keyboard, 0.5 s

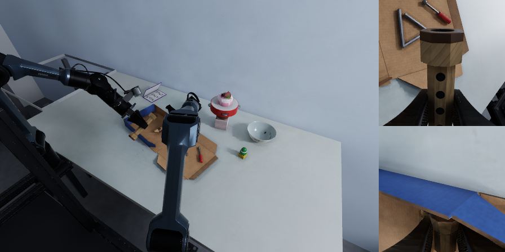R -84 633 700, -42 83 37, 58 56 -59, 21. L -176 489 547, 70 68 -24, 34 -60 -72, 20. Camera 657, 0 67 74, 100 0 0

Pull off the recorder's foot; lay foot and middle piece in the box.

R> z14 L> f2 w2 k1 j1 x13
